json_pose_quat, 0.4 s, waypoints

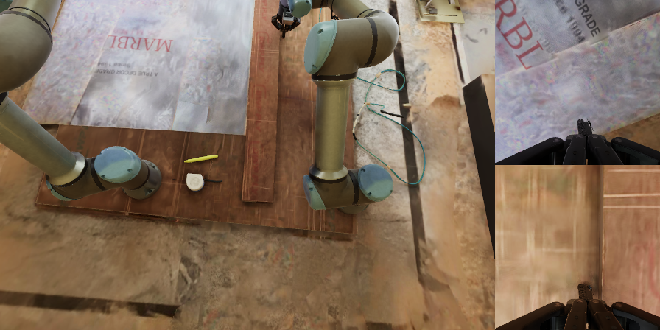R 724 -124 16, 0 0 -100, 0 100 0, 0. L 545 773 209, 18 18 -97, -86 50 -7, 0. Camera -210 -13 997, 29 1 -96, 7 -100 1
{"right": {"position": [0.724, -0.124, 0.016], "rotation": [0.002, 0.001, -1.000, 0.002], "gripper": 0.000}, "left": {"position": [0.545, 0.773, 0.209], "rotation": [0.125, -0.498, 0.858, 0.030], "gripper": 0.000}}

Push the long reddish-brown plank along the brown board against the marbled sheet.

{"right": {"position": [0.723, -0.080, 0.016], "rotation": [0.002, 0.002, -1.000, 0.000]}, "left": {"position": [0.600, 0.882, 0.138], "rotation": [0.075, -0.641, 0.763, 0.041]}}
